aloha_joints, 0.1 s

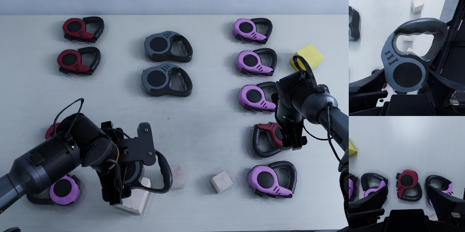R joints 12 101 -60 -17 57 105, 306 -303 92, 2 -25 -97, -100 -8 0, 99. L joints -45 80 -57 -5 66 37, 170 106 180, 4 -12 -99, -98 -18 -2, 89. Camera 1 5 851, 40 -2 -92, 0 -100 2
[-0.791, 1.395, -0.988, -0.095, 1.143, 0.654, 0.89, 0.215, 1.768, -1.043, -0.299, 0.993, 1.837, 0.99]

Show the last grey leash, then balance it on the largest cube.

[-0.813, 1.385, -0.851, -0.107, 1.061, 0.728, 0.49, 0.215, 1.768, -1.043, -0.299, 0.993, 1.837, 1.00]
